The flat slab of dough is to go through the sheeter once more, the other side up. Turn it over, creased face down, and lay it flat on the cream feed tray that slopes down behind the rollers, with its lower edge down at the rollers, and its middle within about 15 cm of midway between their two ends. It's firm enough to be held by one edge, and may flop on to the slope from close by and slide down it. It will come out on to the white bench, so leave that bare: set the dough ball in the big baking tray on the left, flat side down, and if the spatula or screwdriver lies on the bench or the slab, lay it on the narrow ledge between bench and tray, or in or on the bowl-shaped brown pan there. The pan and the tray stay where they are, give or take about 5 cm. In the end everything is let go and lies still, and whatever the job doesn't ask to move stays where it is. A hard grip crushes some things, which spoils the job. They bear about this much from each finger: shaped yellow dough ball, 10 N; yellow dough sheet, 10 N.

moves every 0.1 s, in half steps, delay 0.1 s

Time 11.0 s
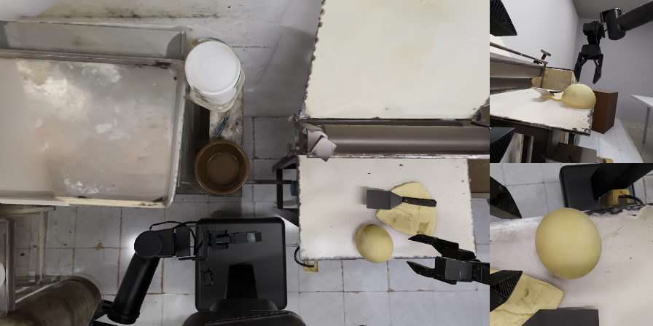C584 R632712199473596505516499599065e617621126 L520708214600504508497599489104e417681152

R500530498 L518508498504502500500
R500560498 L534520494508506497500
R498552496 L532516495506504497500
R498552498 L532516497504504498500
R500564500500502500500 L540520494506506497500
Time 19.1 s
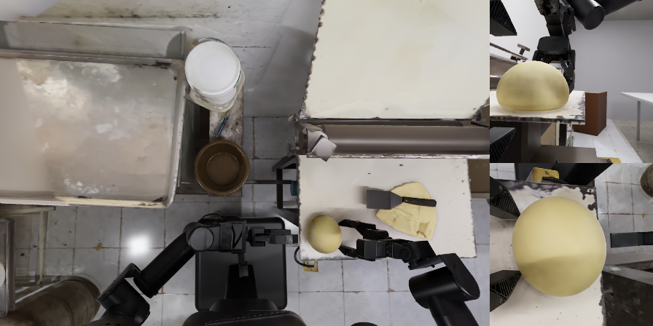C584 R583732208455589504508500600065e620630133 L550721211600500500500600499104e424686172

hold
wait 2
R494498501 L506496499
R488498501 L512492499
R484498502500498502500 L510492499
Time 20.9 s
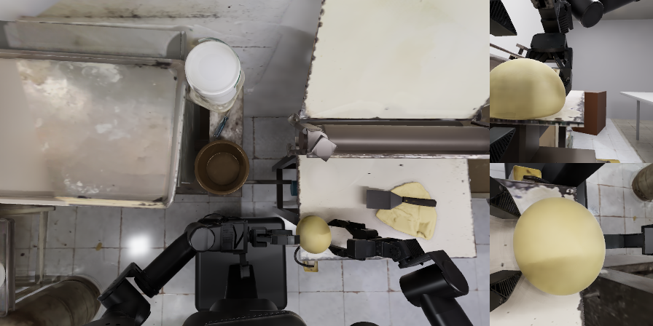C584 R574732209451587503506500600065e620631135 L551720210600500500500600499104e424686172

R482498500
R484498500
R484498500500498502500
R484498500
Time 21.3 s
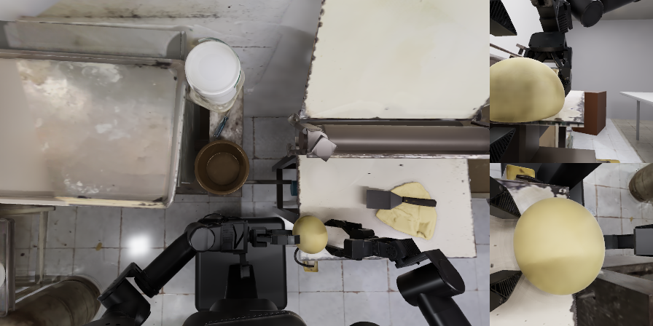C584 R571732209449586503505500600065e621632136 L551720210600500500500600499104e424686172

R484498502500498504500
R482498500
R484498500 Le495498509
R484498500500498502500 Le495498509
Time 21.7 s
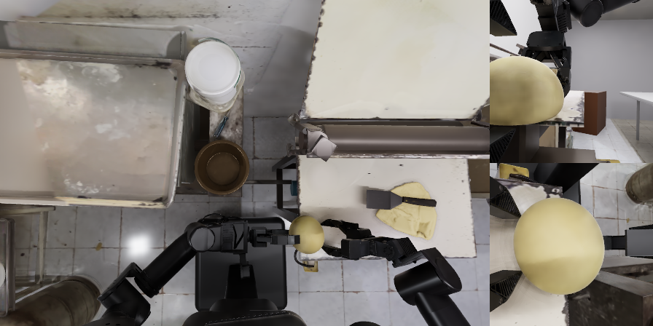C584 R568732209448585502505500600065e621632137 L552719210600499500501600499104e424686172

R482498500 L496504500
R482498500500498504500
R482498500
R484498500
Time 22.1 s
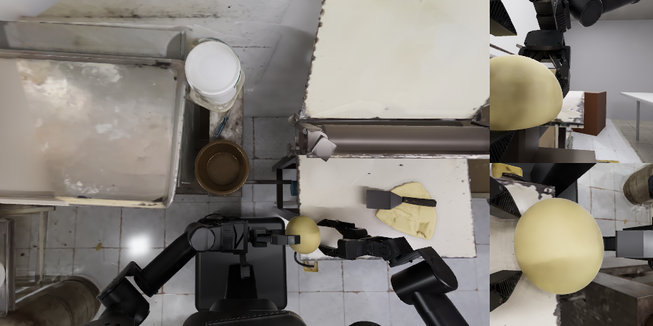C584 R565731209446584502504500600065e621632137 L551720210600500500500600500104e424686173

R484498500500498502500
R484498500
R484498500500498504500
R482498500
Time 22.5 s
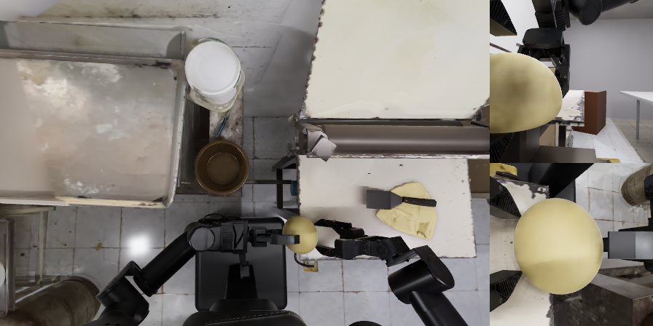C584 R562731209445584502503500600065e622633138 L551720211600500500500600499104e423686173

R482498500
R482498500500498504500
R482496500
R484498500
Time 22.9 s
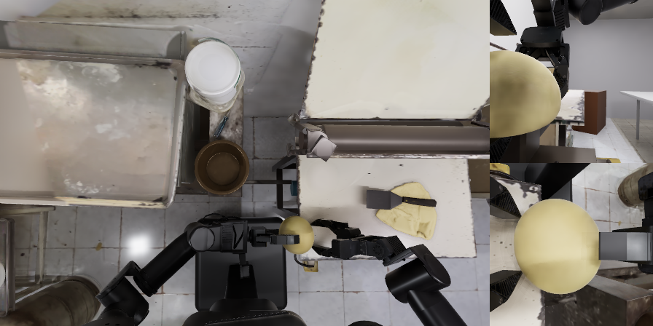C584 R559731209444583501502500600065e622634139 L551720211600500500500600499105e423686173

R482498500
R480496500500498504500
R480496500
R488498501
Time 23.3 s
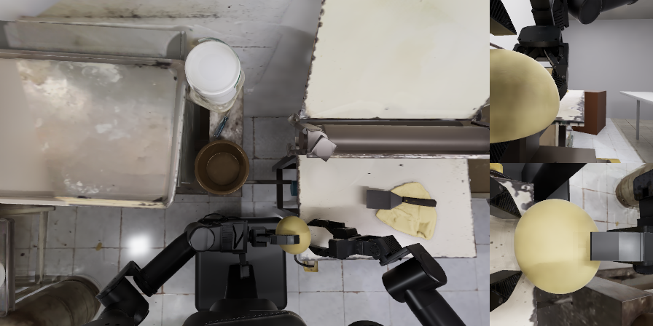C584 R556731209443582501502500600065e622634140 L551720210600500500500600499105e423686173

R494498501
R510496499 L502500500502500500477
R524494499 L502500500502500500477
R534496498 L500498500500500500480
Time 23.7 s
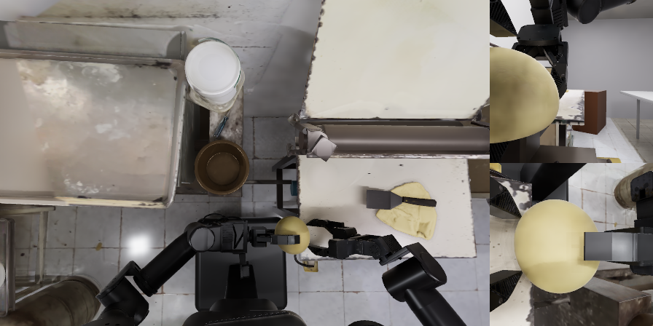C584 R558731209443582501501500600065e622634140 L551720210600500499500600500092e423686173

R534496498 L500498500500500500489
R536498498
R536498500
R551490509500504496489 L494488501
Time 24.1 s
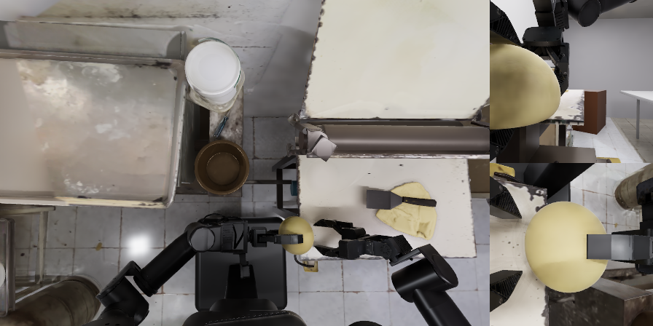C584 R564730209442582501501500600065e622632138 L551720210600501499499600500084e423686173

R568484517499506494489 L490478501
R575482522501506492492 L486476500
R550490513499504494500 L490488497
R548488513499506494500 L488486497
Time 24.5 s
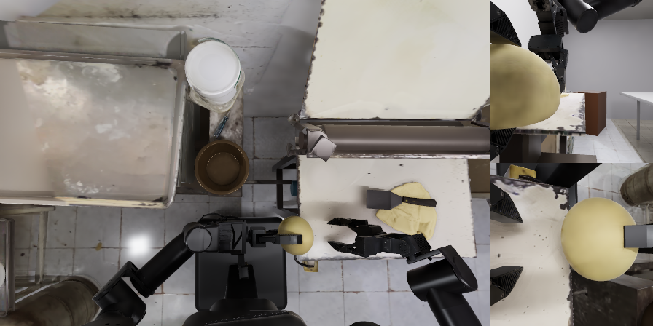C584 R576726212445584502504500600055e621631137 L550716211600500500500600501084e421685172

R562482515499506492500 L484480498
R573480520501506490500 L482474498
R548488515501504494500 L488486497
R548488513500506496500 L478474498
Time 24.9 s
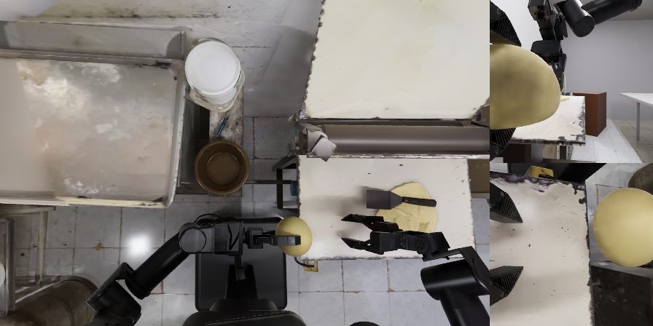C584 R586723215449586504507500600055e621630137 L547711211600500500500600500084e417684171

R562484515499506494500 L466458500
R573480522501506492500 L458448502
R548486517499504494500 L472470501
R548488517499502494500 L472470499500498500500
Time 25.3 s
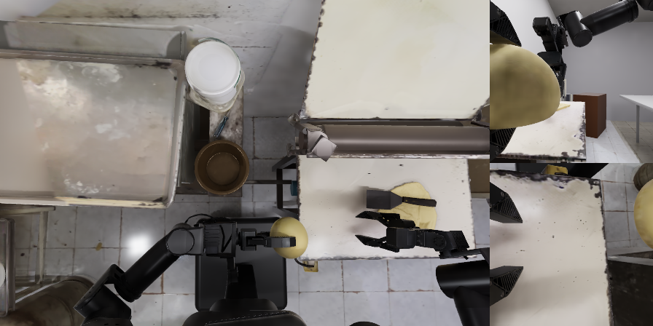C584 R597720218453588504510501599055e622629138 L541702212600500500500600500084e411681170

R562486519499502494500 L464460500
R573484524501504494500 L458450502
R548490517 L472472501
R548490517 L472474501500498502500
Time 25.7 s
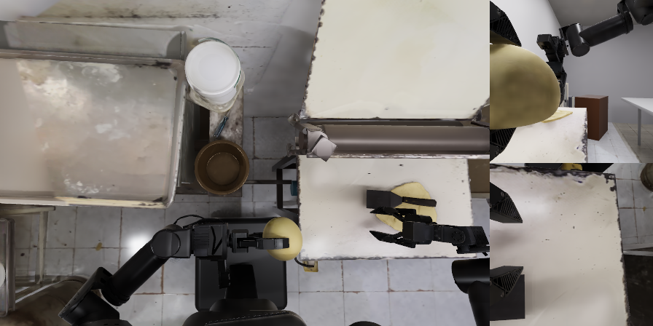C584 R608718221455589505512500599055e624629141 L535694212600499501501600500084e405678168

R562488519500500496500 L462466504
R575486526501502494500 L455456509500496502500
R548490517 L470478505
R548492517 L468480505500496502500
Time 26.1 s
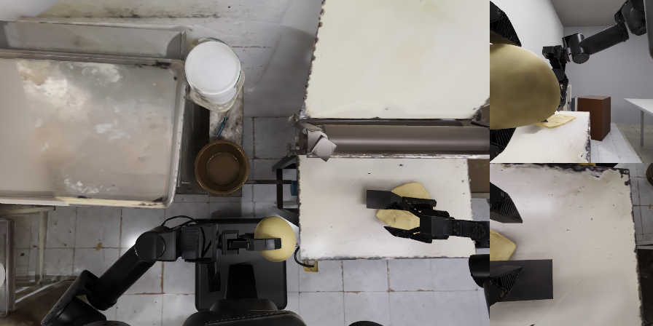C584 R619715225457590506512500599055e626628147 L528686214600500503500600501084e398673167

R560490520500500498500 L457474513498494502500
R573490524500500496500 L450468517500492502500
R548496515 L467484510
R548496515498498498500 L465486512498494502500
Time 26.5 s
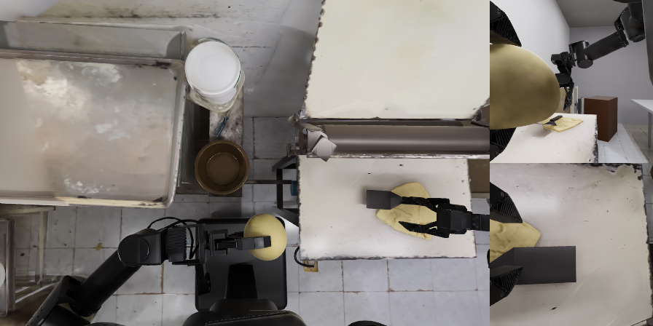C584 R630714229458591506512499599055e629626155 L520681217600501507499600501084e391667165

R560494518 L452480521498492502500
R569494523 L446480526500490504500
R550498513500500496500 L463490516500494504500
R541498510 L469496511498494502500
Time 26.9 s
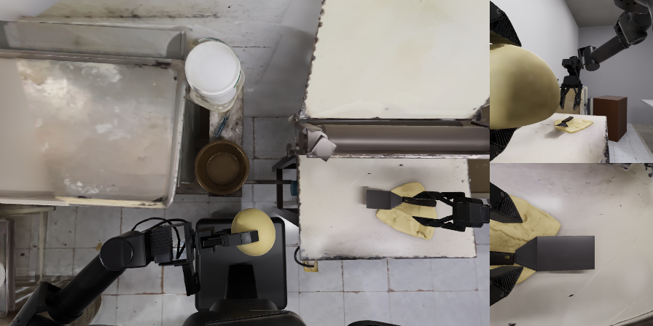C584 R641712233459591505510500599055e631623166 L512676221599502513498600500084e385661164

R537498510 L467496516498494502500
R539498508498498498500 L469498515498494502500
R532500503 L475498513500494502500
R530504497496498496500 L481498510
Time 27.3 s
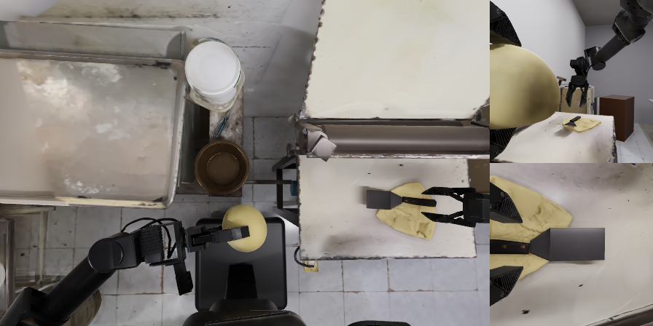C584 R647711237458590506509498600055e631620176 L506675225598502518498600500084e382656163

R523506493 L485498508498498502500
R521508488494498497500 L487500507
R517508488496498496500 L488502505500498502500
R515508490 L488500505
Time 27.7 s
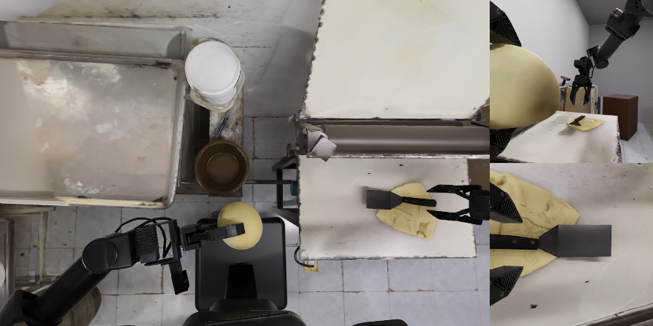C584 R650711237459591505508499600055e631618185 L504674226598503519497600499084e380653163

R513504495 L488500505500496500500
R514504497 L490500505
R512504495 L492502501
R507504493 L494502501
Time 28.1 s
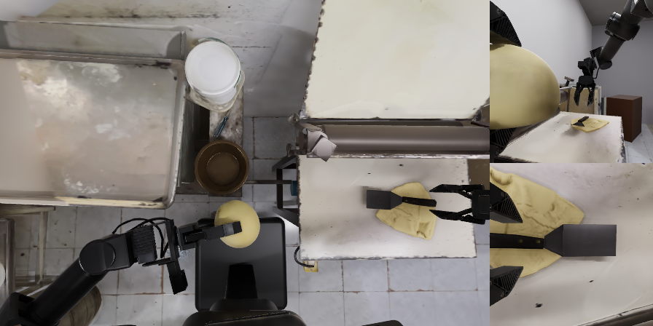C584 R652711237459591505508499600055e630619189 L502674227598502521498600499084e379652163

R504502496 L496502500
hold
hold
R496512498500500500489 L474498517498494502500
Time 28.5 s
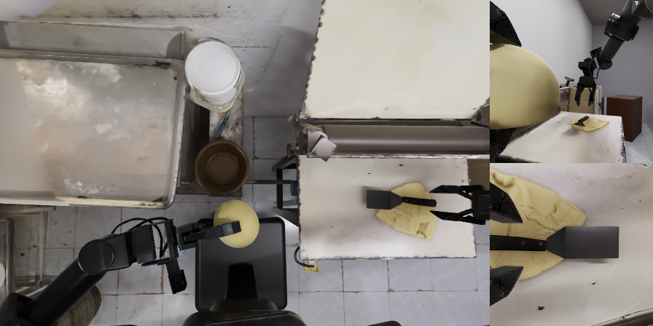C584 R653711237459591504508499600055e629620190 L502674227598503521498600500084e378650162

R490526499500502500489 L449492534498488504500
R483532496498502500492 L438492541498484504500
R487522495 L462498520498490502500
R488520499 L462500520498492504500
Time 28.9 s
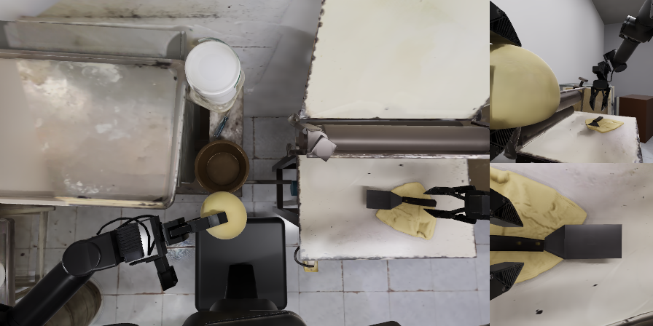C584 R650716237459591504510499600045e629620190 L492672234595504530496600499084e375643160

R488528497 L449494530498488504500
R483534494 L438492541498484504500
R489524493 L458500525498490502500
R491520495 L457500527498490502500
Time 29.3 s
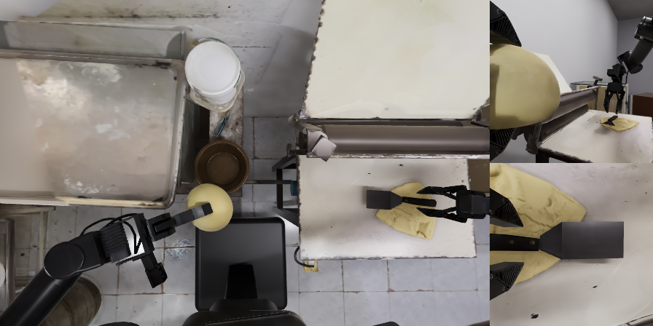C584 R648721237459591504509500600044e629621191 L483670240593506537495600498084e375640156

R490520499 L446494536498486502500
R490522497 L435494547498482504500
R492516497 L459498529498488504500
R494512497 L459500529498488504500
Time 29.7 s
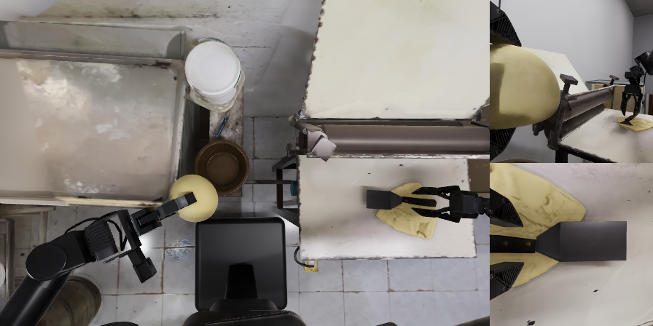C584 R646725237459591504510500600044e628622192 L473668247589508545493600496084e376639152

R494512499 L448498538496484504500
R492516499 L435498547497480506500
R494512499 L457500531498488504500
R498504500500502500460 L457502529498488502500
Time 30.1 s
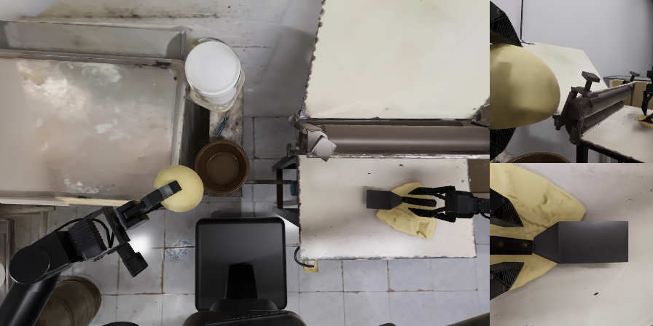C584 R645727237459591504509500600044e628623193 L463667254584511554491599493084e377639149

R500500500500502500460 L448502538496484504500
R500500498500500500466 L435500547495478507500
R502500496500500500478 L457500531496486504500
R502500496500500500478 L457502531496486504500e498490498
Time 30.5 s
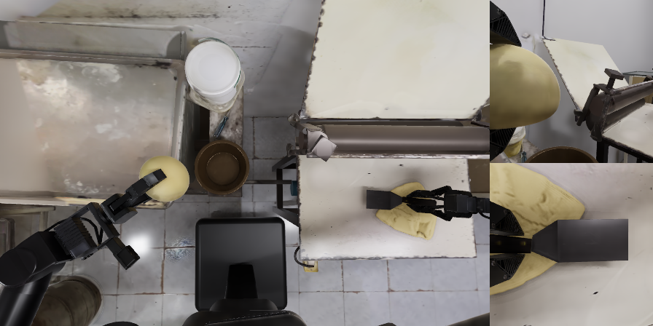C584 R645727237459591505510499600023e628623193 L454667261577515562489599490084e377639147

R502500498500500500478 L446506540495482507500
L437506547493480509500
L461504530494486505500
L459504533496486504500
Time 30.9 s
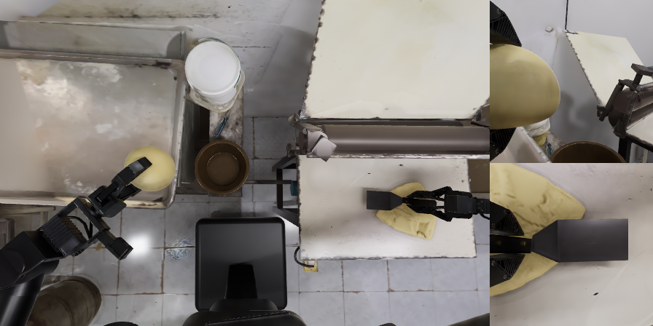C584 R645727237459591505510499600023e628623193 L444668269569520570487598484084e377638147

L450506540495482507500
L437506549493478509500
L459500533497486506500
R496482496 L459500533497486506500
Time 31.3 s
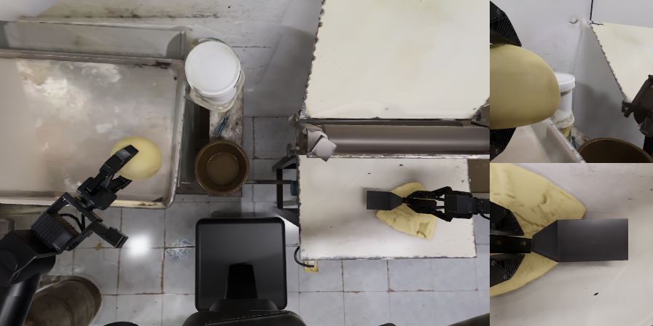C584 R645727237459591505510500600023e629622190 L434670276559526577486597478084e377638148

R493466491 L450506542495482507500
R488450501 L441504551495480509500
R488462515506502503490 L463502532497488506500
R482456522511504505490 L467508534494490505500
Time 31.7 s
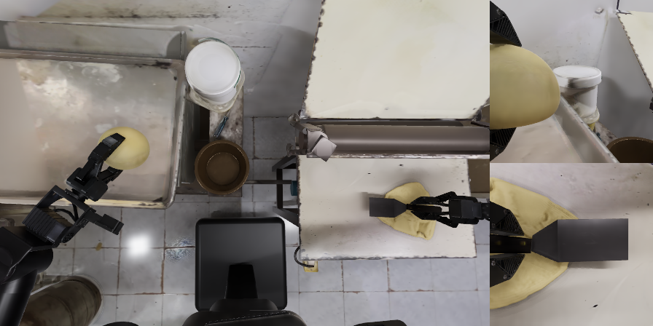C584 R645721233460591503510501600023e631620179 L425671283548532582485595472084e375637150

R486448500 L459518545493486507500
R480446524513506507490 L458516543495486509500
R489464529510502503490 L472518537493490507500
R495490509 L474522539492492505500
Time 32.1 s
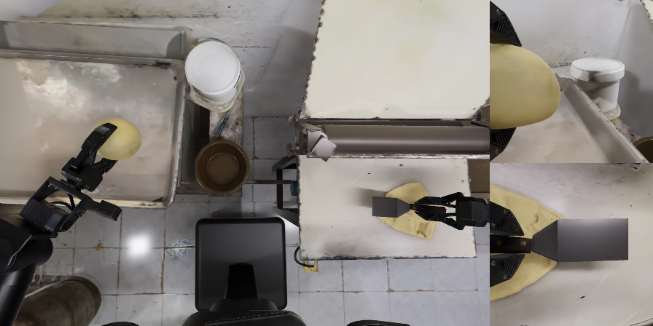C584 R643713233459591504510501599023e631624167 L418676291539538584485592465084e374636155

L476520537494492505500
L486508522498496504500
L490506517498498504500
L488510519496496502500
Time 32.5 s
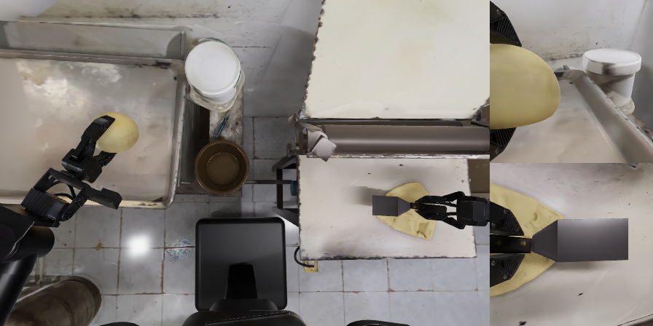C584 R643713233459591504510500599023e631624166 L415679295536542584484591461084e372633160

L486510522
L490506517498498504500
L490504515
L491502513498498502500
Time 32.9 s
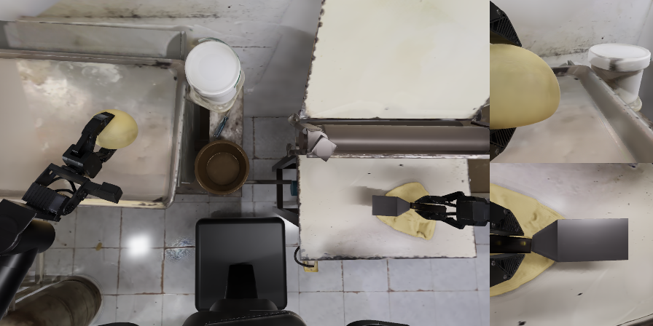C584 R643713233459591504510500599023e631625166 L413682298533544583484590459084e371632164

L489502513
L489502513500498504500
L491502511
L493502511500498502500
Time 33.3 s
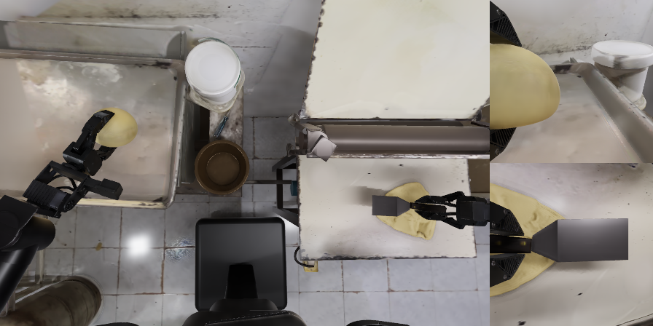C584 R643713233459591504510500599023e631625166 L413683299532545583484589458084e370631166

L493498509
L495496507
L495494507
L495494507
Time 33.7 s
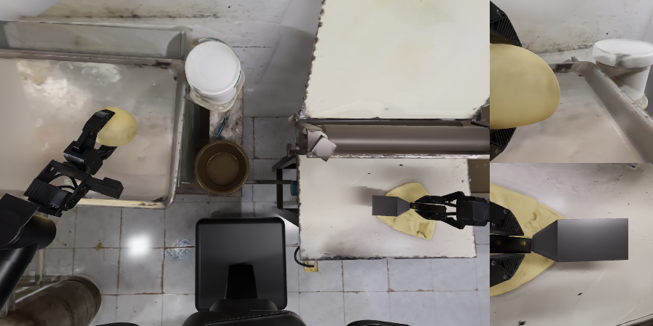C584 R643713233459591504510500599023e631625166 L412683300532545583485589457084e370630167

L494494505
L494494505
L496496504
L496498502
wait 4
R470500503502502502490 L500510500
R440498506503506506490 L500520500
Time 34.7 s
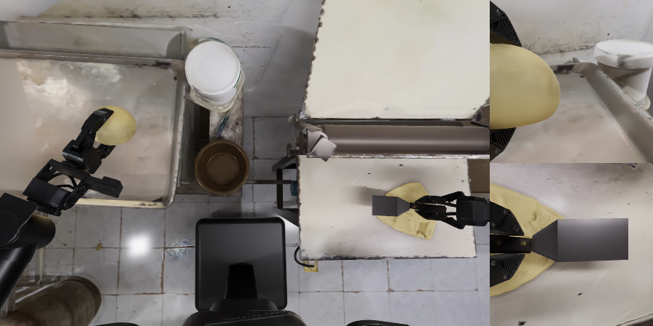C584 R641714233459591505511500599023e631625164 L412683301531545584484589458084e370630167

R424496506503506510490 L500528498
R448496504503502506490 L500522498
R448498504503502506490 L500516500
R436498507503506506490 L500512500
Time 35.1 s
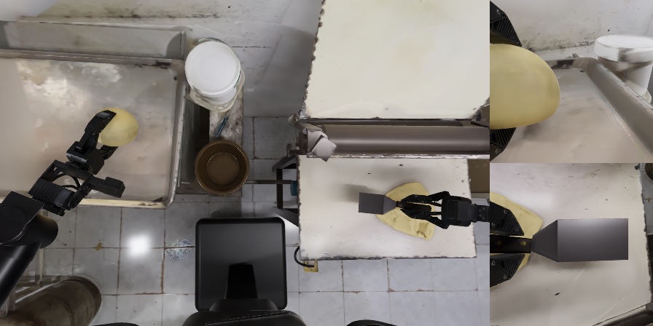C584 R629713235455589508515499599023e629628156 L412688300531545584484589458084e370629168

R426498506503506508490 L500514500
R448498502501504506490 L500510500
R448498502501504506490 L502508504498500500519
R434496507503506508490 L505506510500500500519
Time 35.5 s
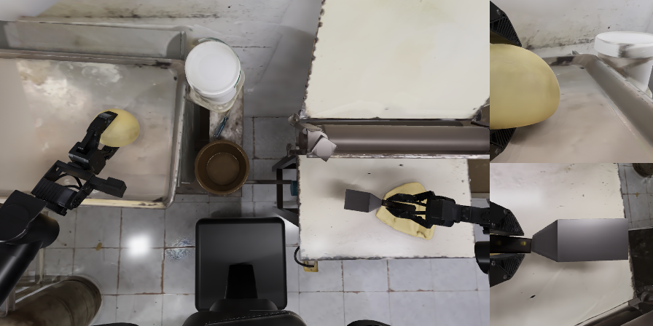C584 R616713236452587511520499598023e627630151 L412689301531545583484589457087e370628170

R424496504503506508490 L505508512500500502515
R448498502501504506490 L503510506498500502507
R446498502501502506490 L502512504
R436500505501506506490 L503514506
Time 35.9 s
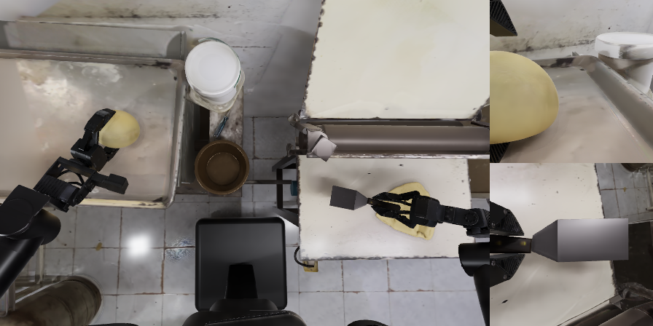C584 R604712237448584514524498597023e626631148 L412689303531544584484590458103e369625174

R422500502501506508490 L505516506
R446500500501502506490 L502514504
R446500500501502506490 L499512494
R436500503503506508490 L497510488
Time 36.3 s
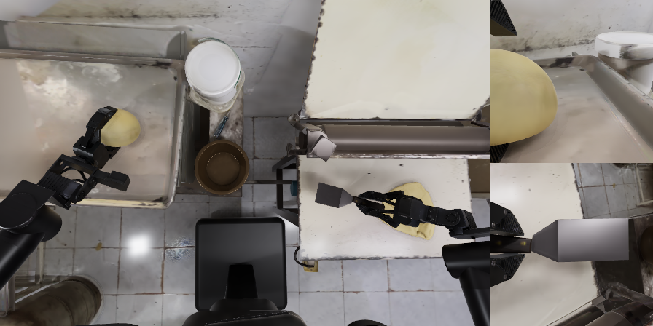C584 R592712239446582517528498596023e625632146 L413690304531545584483589459103e369624176

R422498500503506510490 L497510486
R446500500501504506490 L499510488
R444498500501502506490 L499512486
R434498505501504508490 L498512484
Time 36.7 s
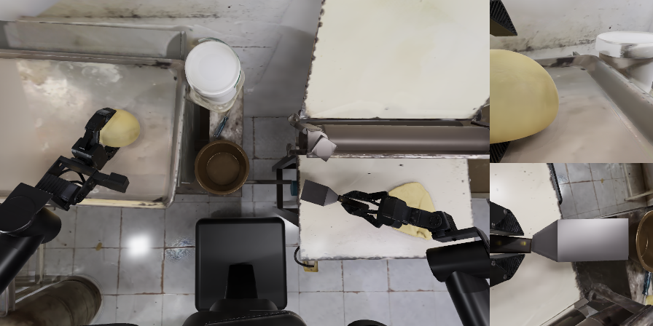C584 R580711239443579521532498595023e624633145 L412690303531544584483590459103e369625174

R422496504501504510490 L496512482
R446498502501504506490 L497510486
R444498502500504504490 L499510486
R434498505501506506490 L499510486
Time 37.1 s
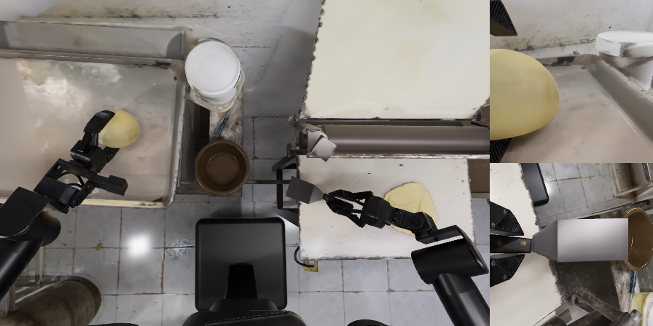C584 R568711241440576525537499593023e624634146 L412690302531545584483590459103e369628171

R422496502501504508490 L498512484
R446498502 L499512486
R444498502500502502490 L499512486
R435498509500508502490e503518528 L498512484
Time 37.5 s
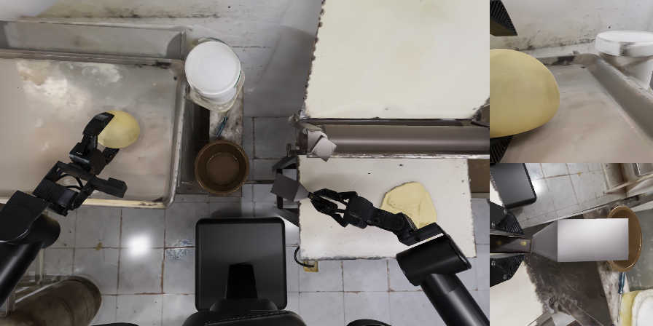C584 R556711242439575528541499591023e625636149 L411690300531544584483590459103e370629169

R420494507498508502490e502524538 L496512484
R444494506 L499512486
R445494508498504498490 L499512486
R435498513496510496490 L498510484
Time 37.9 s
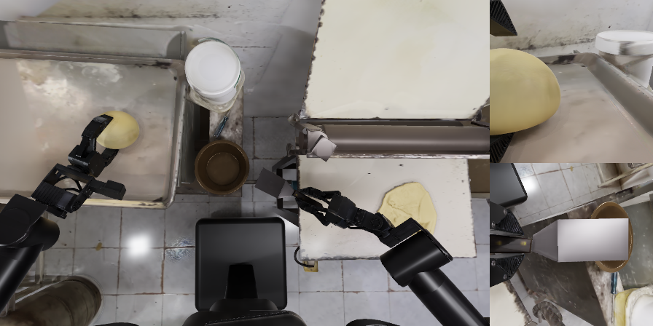C584 R544711243442575530548502588023e625640156 L410690298531544584483590459103e370630167

R421490514498508496490 L498510484
R451490513 L499510488
R448488518500506496490 L499512486
R440498519493514491490 L498512484
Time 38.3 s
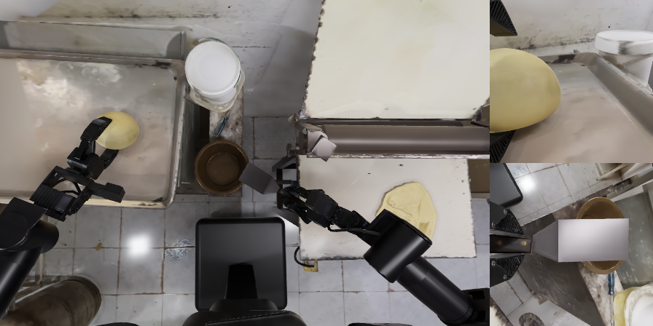C584 R534712245448579531555503584023e620651168 L410690297531544584483590459103e371631164

R414482525495512494490 L498512482
R440478524 L499510486
R440482523498506498490e439542587 L499510488
R442498520491514487490e437522623 L499510486
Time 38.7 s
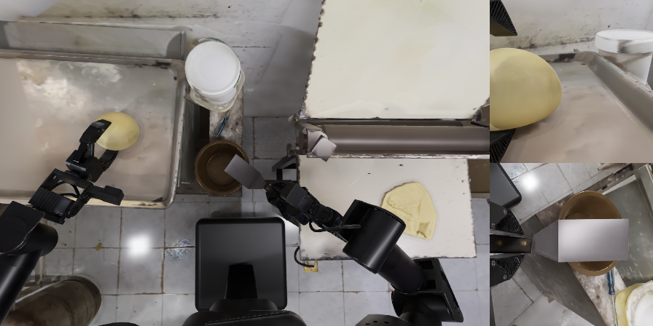C584 R522711247453583531561504580023e607668182 L409690295531545584483590459103e371632162

R425494532488518485490e436502650 L498510484
R445492528493514487490e458486619 L499512486
R437492527488516483490e458472629 L499512486
R433498529486520479490e448464632 L498510484
